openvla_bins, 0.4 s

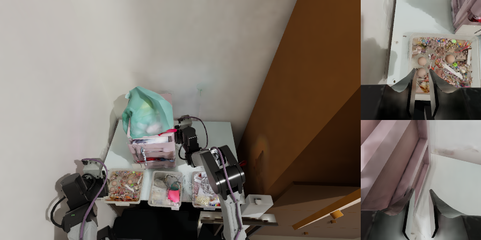R -18 62 1002, -36 -54 76, 93 -17 32, 22. L -317 259 780, 0 -29 96, 100 -3 -1, 19. Camera 868, -1 -67 -74

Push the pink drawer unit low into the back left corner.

128 128 128 128 128 128 73 120 127 128 132 129 128 59
